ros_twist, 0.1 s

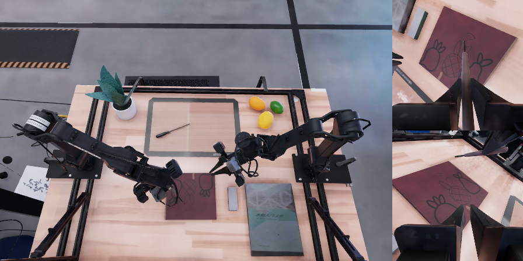R -48 -55 86, -37 81 -46, 75 55 36, 7. L -109 107 109, -6 -46 -89, -51 78 -37, 12. Camera -311 10 1001, 43 0 -90, 2 -100 1

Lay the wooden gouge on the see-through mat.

right_twist: {linear: {x: 0.003, y: 0.009, z: 0.054}, angular: {x: 0.71, y: -0.69, z: 0.73}}
right_gripper: {position: 0.013}
left_twist: {linear: {x: 0.033, y: -0.067, z: 0.008}, angular: {x: -0.85, y: -0.25, z: -0.93}}
left_gripper: {position: 0.000}
